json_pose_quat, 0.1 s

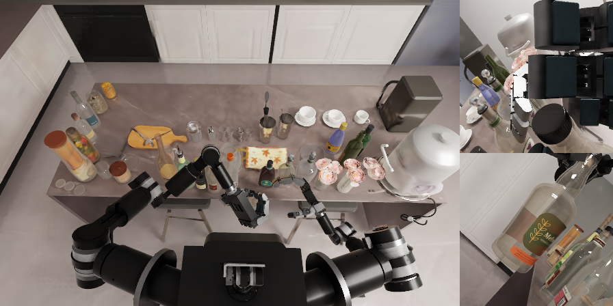R 329 -209 215, -41 87 -26, -91 -42 5, 114, tips -112 -43 143, -161 -173 131, -135 -194 130, -108 -212 122. L 333 -81 296, 74 -64 -21, -66 -75 -5, 0, tips -115 72 125, -106 108 124, -53 85 95, -33 105 90. Camera -153 16 1364, 55 2 -83, 2 -100 -1
{"right": {"position": [0.329, -0.209, 0.215], "rotation": [0.312, -0.660, 0.441, 0.522], "gripper": 0.114, "thumb": [-0.112, -0.043, 0.143], "index": [-0.161, -0.173, 0.131], "middle": [-0.135, -0.194, 0.130], "ring": [-0.108, -0.212, 0.122]}, "left": {"position": [0.333, -0.081, 0.296], "rotation": [0.204, 0.721, -0.291, 0.595], "gripper": 0.000, "thumb": [-0.115, 0.072, 0.125], "index": [-0.106, 0.108, 0.124], "middle": [-0.053, 0.085, 0.095], "ring": [-0.033, 0.105, 0.090]}}

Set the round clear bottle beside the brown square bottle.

{"right": {"position": [0.305, -0.252, 0.218], "rotation": [0.348, -0.627, 0.487, 0.499], "thumb": [-0.112, -0.044, 0.143]}, "left": {"position": [0.355, -0.077, 0.282], "rotation": [0.135, 0.752, -0.203, 0.612], "thumb": [-0.114, 0.072, 0.126]}}
